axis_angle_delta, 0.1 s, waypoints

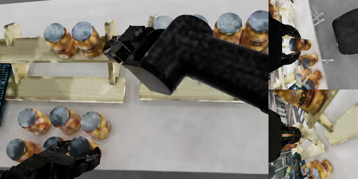R 554 22 153, 43 58 -69, -80 60 0, 0. L 286 85 120, 48 -11 -87, 24 97 0, 65. Camera 158 -192 853, 35 19 -92, 4 -98 -19

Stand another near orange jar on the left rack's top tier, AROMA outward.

right position: -0.6 -0.3 -1.1; rotation: -0.76 0.62 0.21 1.6
left position: 1.2 0.6 5.1; rotation: -0.08 -0.04 -1.00 4.1; gripper: 5.2
